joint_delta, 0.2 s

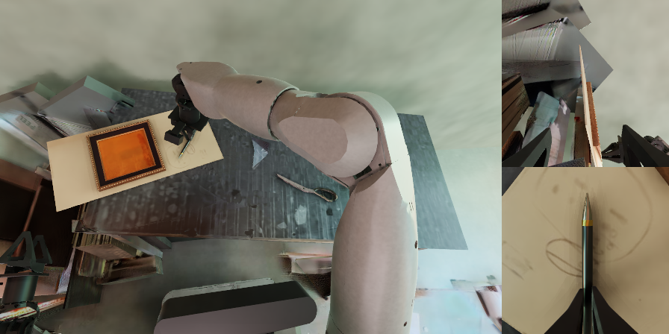R joints 50 -182 -33 76 -61 25 62, 617 74 20, -15 9 -98, 49 87 1, 7. L joints -33 4 49 -137 125 32 -21, 347 471 5, 100 -3 3, -4 -13 99, 58. Camera 178 22 726, 41 -16 -90, -12 -98 12

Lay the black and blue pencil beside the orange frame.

R499499501500502504497524 L500500500500500500500501
